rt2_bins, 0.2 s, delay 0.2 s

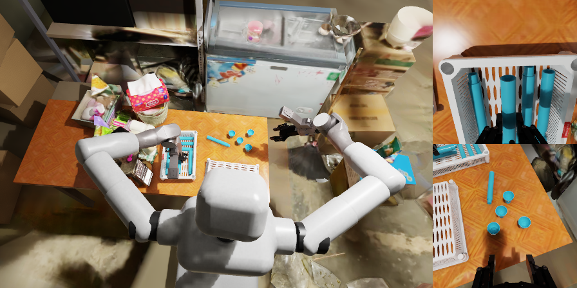R 510 -217 181, 20 63 -75, 95 -31 0, 45. L 387 236 58, 1 0 -100, -7 100 0, 18. Camera -125 30 1257, 46 2 -89, 7 -100 1

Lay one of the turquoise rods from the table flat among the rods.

0 128 128 128 128 128 128 90 128 128 118 128 128 128 238
